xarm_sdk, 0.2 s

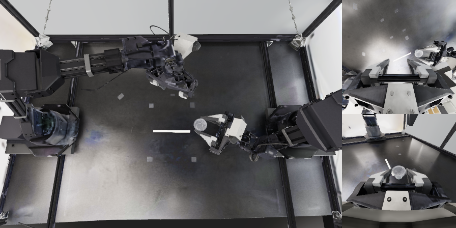R 16 -107 65, 41 87 -27, 91 -42 2, 49. L 106 -7 176, -5 -6 -100, -45 -89 8, 60. Camera -158 -10 809, 28 2 -96, 1 -100 -1
right.set_servo_cartesian([16.2, -107.4, 64.9, 174.8, -74.5, 69.9])
right.set_gripper_position(694)
left.set_servo_cartesian([105.7, -6.6, 176.0, 175.5, 0.8, -26.9])
left.set_gripper_position(850)

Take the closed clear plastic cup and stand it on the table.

right.set_servo_cartesian([38.0, -76.6, 81.9, 178.7, -75.7, 66.1])
right.set_gripper_position(663)
left.set_servo_cartesian([105.8, -6.8, 176.2, 175.4, 0.7, -26.9])
